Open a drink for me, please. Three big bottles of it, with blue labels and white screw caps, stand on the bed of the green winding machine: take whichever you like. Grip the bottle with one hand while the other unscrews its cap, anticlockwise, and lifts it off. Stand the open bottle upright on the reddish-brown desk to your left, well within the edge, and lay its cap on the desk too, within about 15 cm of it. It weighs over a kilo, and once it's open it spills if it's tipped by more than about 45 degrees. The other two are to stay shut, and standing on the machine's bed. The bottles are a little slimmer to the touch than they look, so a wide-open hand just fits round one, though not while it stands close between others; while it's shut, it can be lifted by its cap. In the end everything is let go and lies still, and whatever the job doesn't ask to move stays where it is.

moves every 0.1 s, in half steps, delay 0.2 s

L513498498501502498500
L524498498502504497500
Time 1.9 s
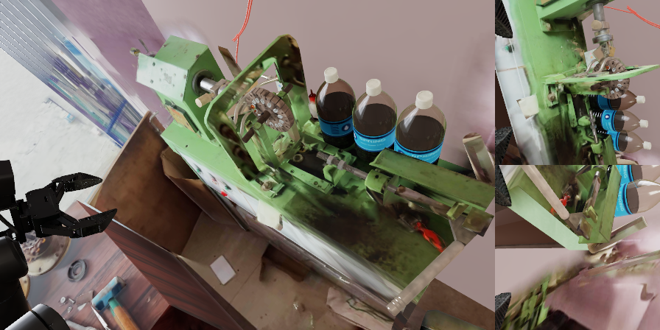C554 R567676260520558579597501475095e499666163 L391642333565558548558503418095e351655245

L558494498502510492500
L584490497503516488500e510508518
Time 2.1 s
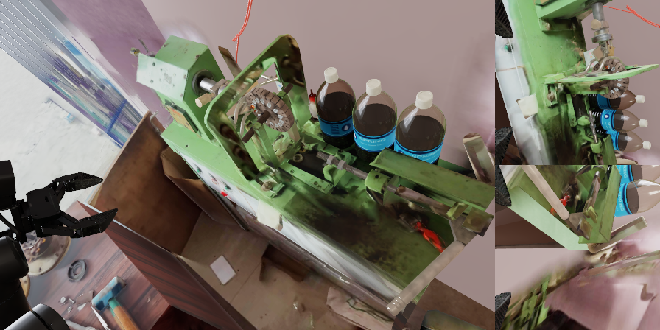C554 R567676260520558579597501475095e499666163 L392642333566558548557503418095e351655246

L614486494505522484500e518514528
L624486493506522483500
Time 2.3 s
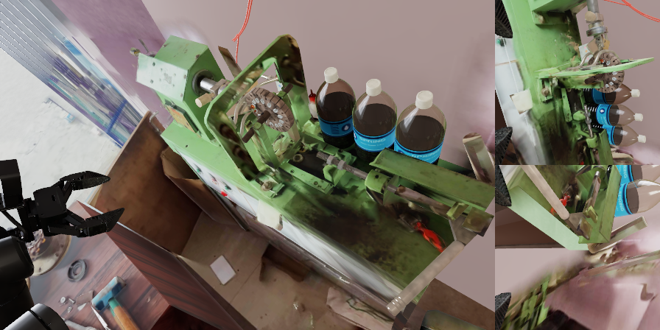C554 R567676260520558579597501475095e499666163 L399641333570555546554501416095e353656247

L633484492507524481500
L635484494506524478500
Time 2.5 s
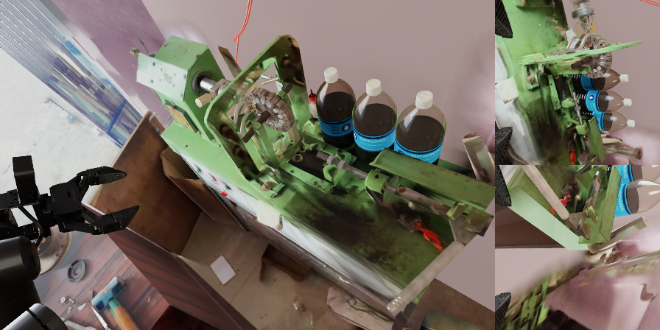C554 R567676260520558579597501475095e499666163 L410640333576550541548500412095e355658250

L636484496505524480500
L637486499506522483500
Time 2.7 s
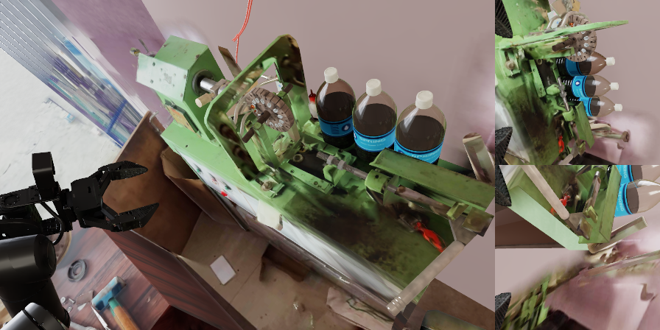C554 R567676260520558579597501475095e499666163 L423639332582544536541499409095e360661254

L636488508505518484500
L635492512504516486500
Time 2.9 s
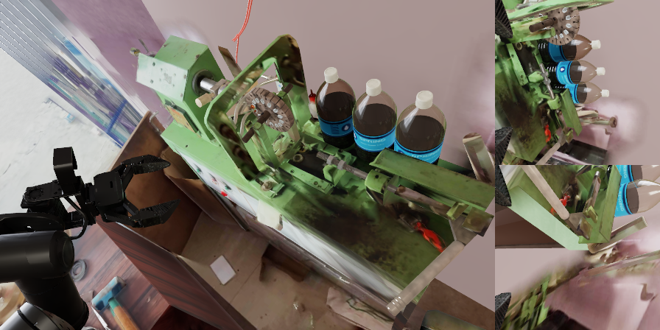C554 R567676260520558579597501475095e499666163 L436638333587538531534498406095e366664259

L634496523504514490493e554506554
L632498529502510492493e553500556
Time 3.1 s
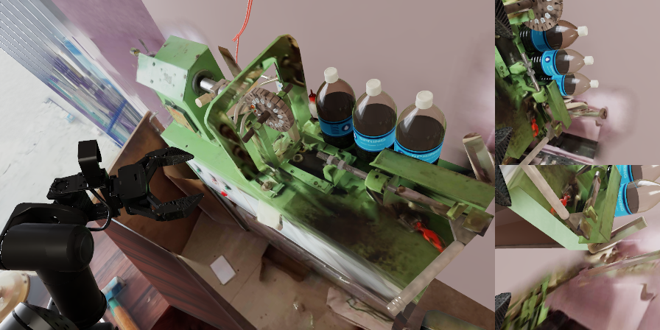C554 R567676260520558579597501475095e499666163 L449637334590533527529498404095e372666263

L627500538501506494490
L627502542500504496493
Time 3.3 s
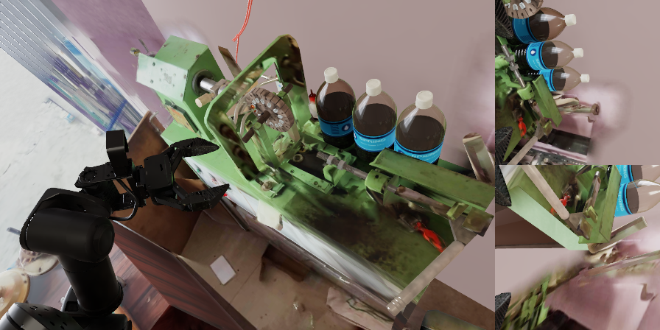C554 R567676260520558579597501475095e499666163 L462637337592530525526499404093e378666268

L622506553500500500490
L619508559499498502493
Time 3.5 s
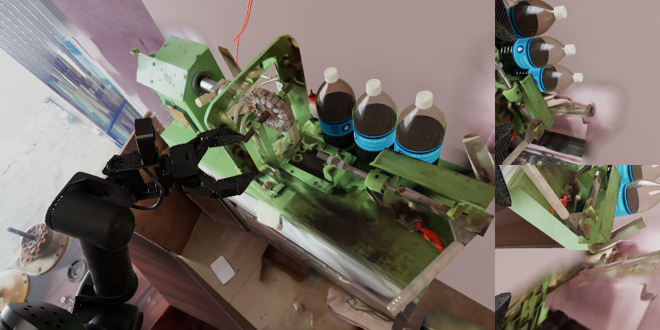C554 R567676260520558579597501475095e499666163 L475638342593528524526499403087e384666274

L612510566500494504489
L609514571499490506491
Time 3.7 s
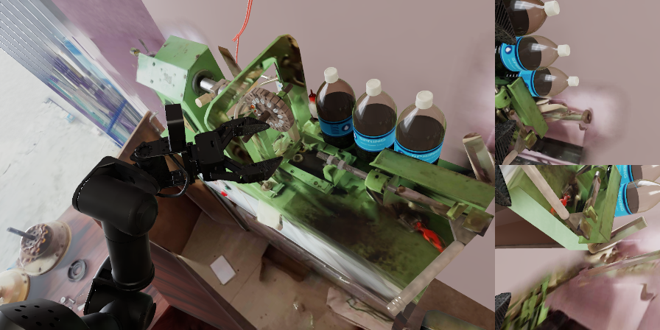C554 R567676260520558579597501475095e499666163 L486639348592529525527498404083e391665280

L606514576498486508487
L602516579498484508490
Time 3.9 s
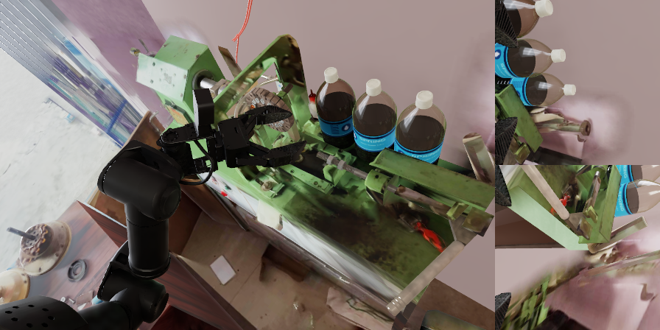C554 R567676260520558579597501475095e499666163 L497641356591531529531499405077e399663285

L587512572499486509489e564454549
L576512563498488508492e552452546
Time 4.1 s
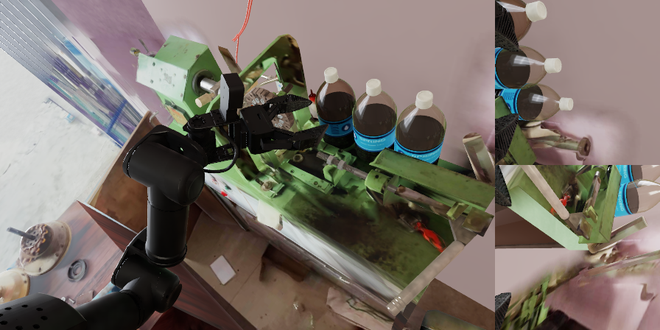C554 R567676260520558579597501475095e499666163 L506643364588534534537499407070e407660289

L548506548500492507493
L534502525500496504500
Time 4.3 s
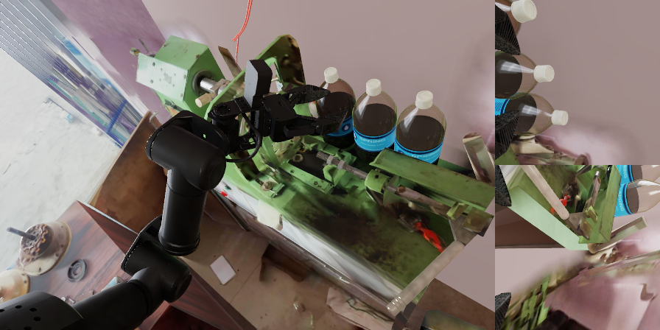C554 R567676260520558579597501475095e499666163 L515645371585537538542499409064e414656293

L516498512
L508496502
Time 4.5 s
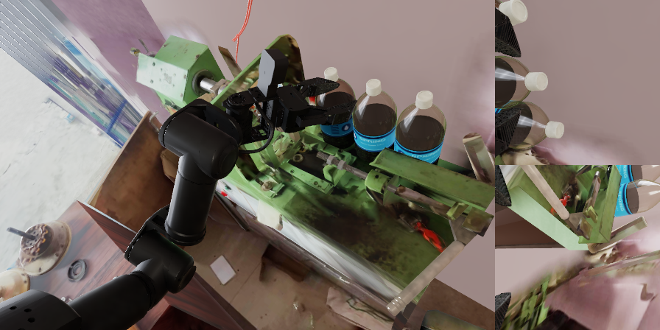C554 R567676260520558579597501475095e499666163 L519646375583539540544500410060e417653296

hold
hold
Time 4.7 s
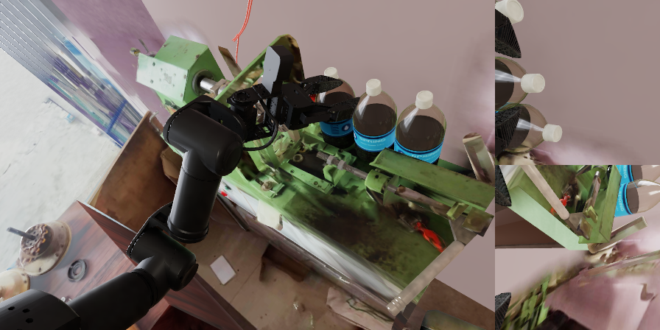C554 R567676260520558579597501475095e499666163 L520646376582539541544500410059e418652297

hold
L515506507
L528514512
L550528521500500500495
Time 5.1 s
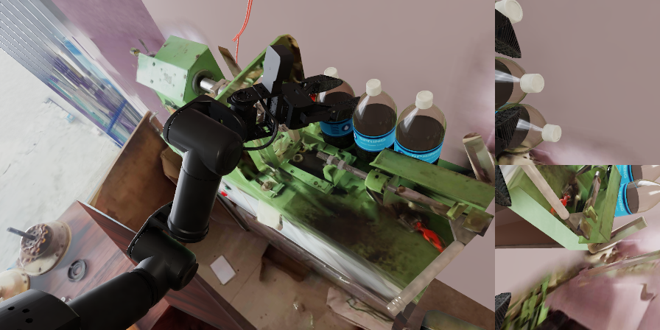C554 R567676260520558579597501475095e499666163 L521646377582539541545500410059e419651297

L564534530500500500495e524472519
L556532523497502501494e513470524
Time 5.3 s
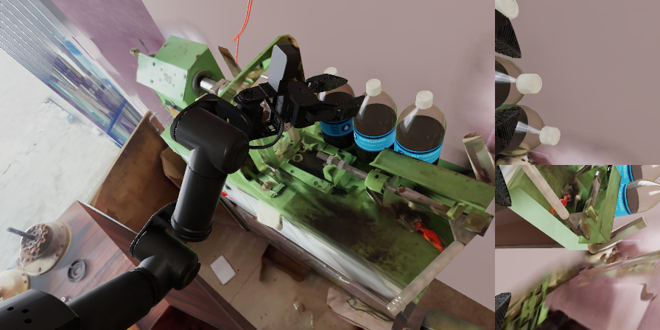C554 R567676260520558579597501475095e499666163 L524647379582539541545500411059e421650297

L534522521
L515510514502500501460
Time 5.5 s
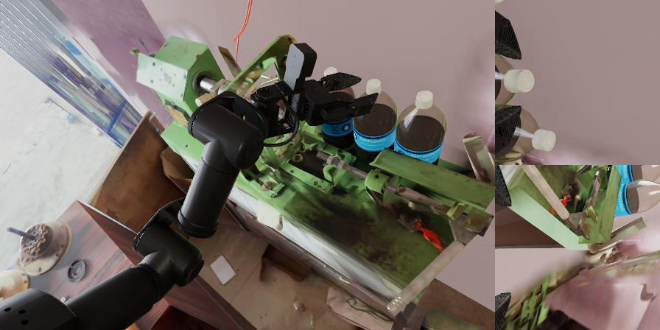C554 R567676260520558579597501475095e499666163 L531651381583539541544499410056e423648298

L508504502500500500460
L502500501500500500460
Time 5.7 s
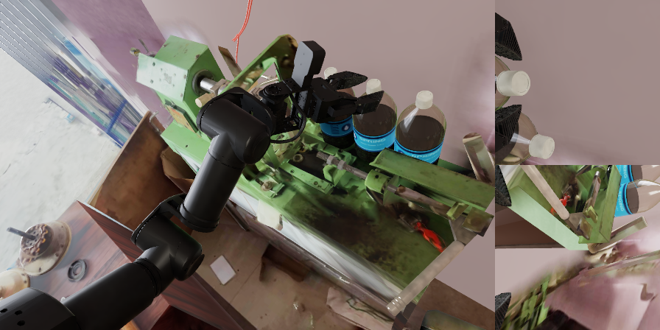C554 R567676260520558579597501475095e499666163 L534653383583539540544500410050e424646300

L500498500500500500472
L500500500500500500472
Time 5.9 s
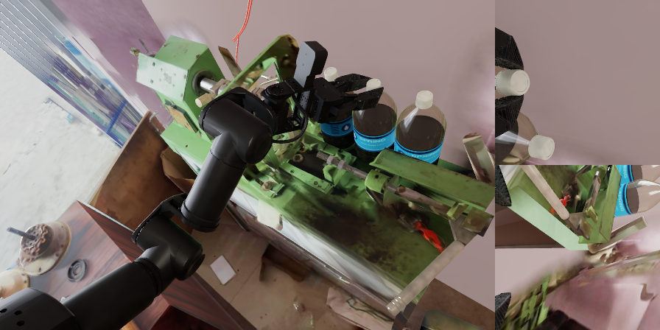C554 R567676260520558579597501475095e499666163 L534653383583539540544500410030e424646300

L500500500500500500472
hold
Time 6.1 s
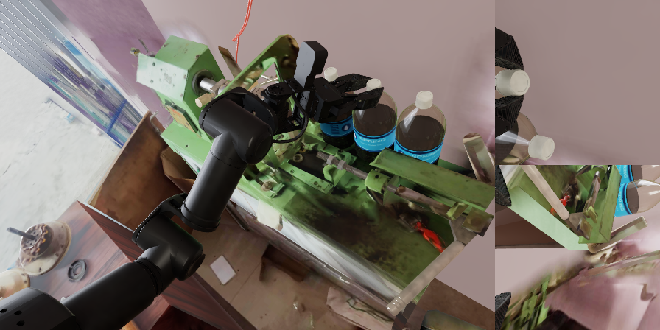C554 R567676260520558579597501475095e499666163 L534653383583539540544500410030e424646300

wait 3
L500488500
L500478500
L500446500
L502414501e497462531
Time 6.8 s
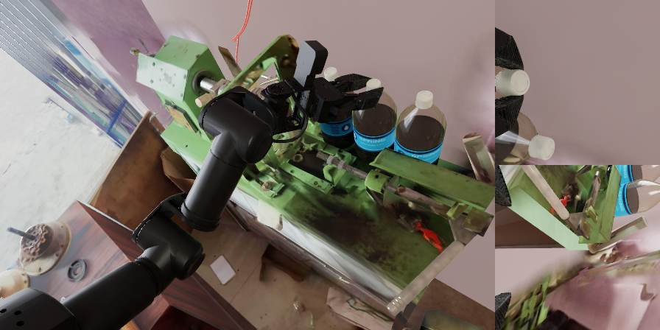C554 R567676260520558579597501475095e499666163 L534653383582540540544500410030e425645300

Re508494486 L507364504506500494490e503442544
Re512494484 L509326508509502494490
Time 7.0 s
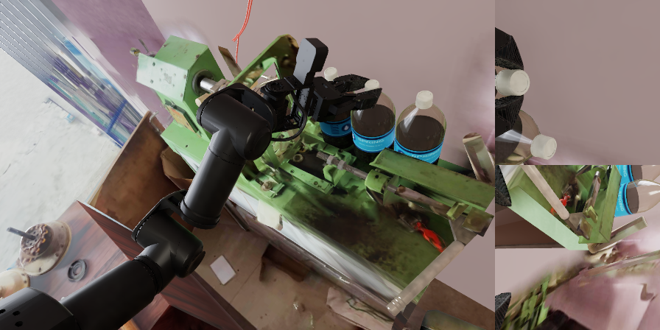C554 R567676260520558579597501475095e499666163 L533652382581543540545498411029e425643302

R503500495 L509318505510502492490
L507330500508502491490
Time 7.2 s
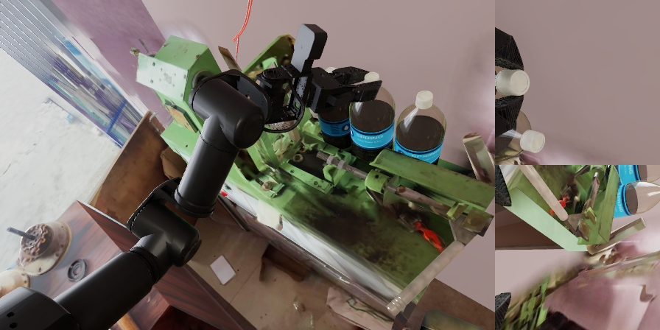C554 R567676260520558579597501475095e499666162 L533643382580545539545498411029e425638306

R493498507500496500500 L500368477507510493490
R487498513500492500500 L493394458507518493490e475462529
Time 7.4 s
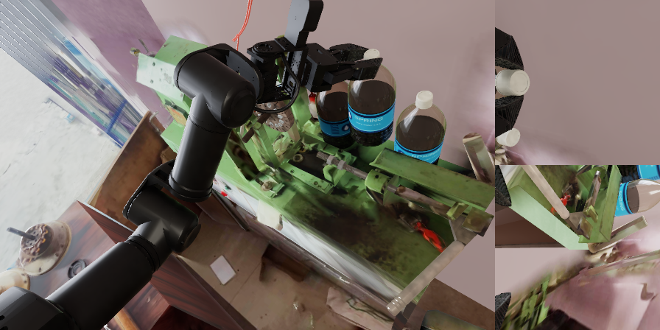C554 R568676259520558579597501475095e500666161 L533630382581544540545499411029e427631309

R471494529500482500500 L476432432507526493490e445490525
R458492542500472500500e556488485 L463458414506532494490
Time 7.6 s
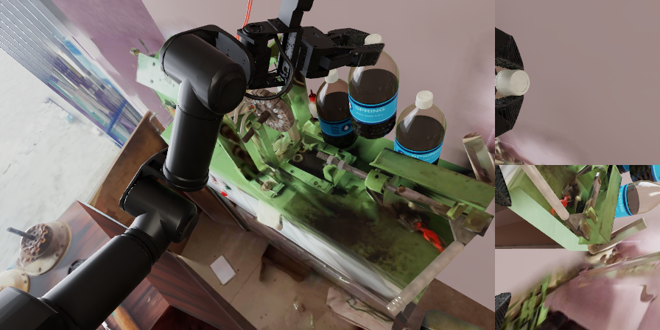C554 R567676260519558579597501476095e501666161 L533620379583543536540498408029e427627311

R445490560498462499500e581484491 L457480394505540496490
R439490566495454497500 L455492379505544496490
